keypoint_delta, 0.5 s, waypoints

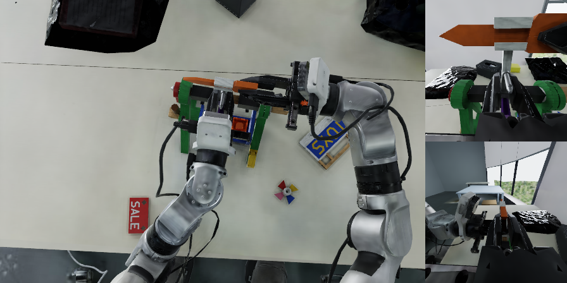R 50 559 219, -99 0 16, 16 -3 99, 9. L 20 611 241, 18 -4 98, 98 -1 -18, 10. Camera 834, 0 97 24, 100 0 0

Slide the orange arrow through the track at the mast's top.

R500500499496500478504498524 L501500499492500502511500499
